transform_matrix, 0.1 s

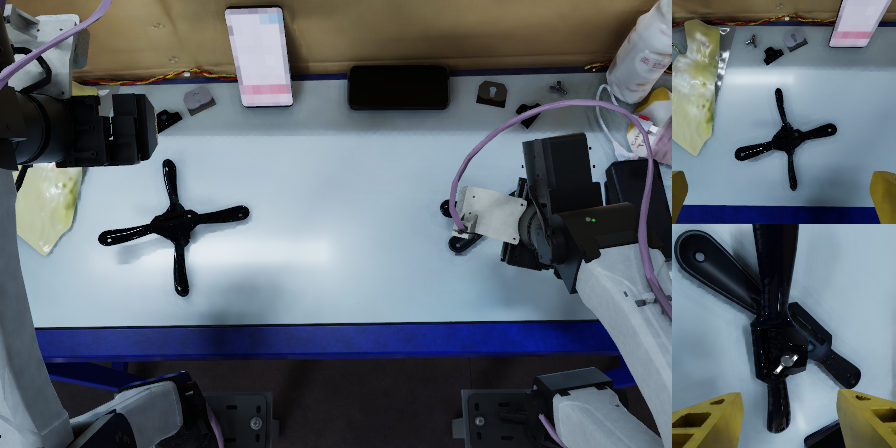R 244 -208 78, 40 -2 -92, 90 -21 39, 49. L 274 273 299, 46 0 -89, 1 -100 1, 94. Camera -17 8 838, 33 3 -94, -1 -100 -4
right matrix: 0.202 0.896 0.396 0.244 0.977 -0.210 -0.025 -0.208 0.061 0.392 -0.918 0.078; gripper: 0.049
left matrix: 0.889 0.010 0.458 0.274 0.013 -1.000 -0.002 0.273 0.458 0.007 -0.889 0.299; gripper: 0.094

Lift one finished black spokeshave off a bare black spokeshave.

right matrix: 0.183 0.900 0.395 0.244 0.982 -0.190 -0.024 -0.208 0.054 0.392 -0.918 0.075; gripper: 0.048
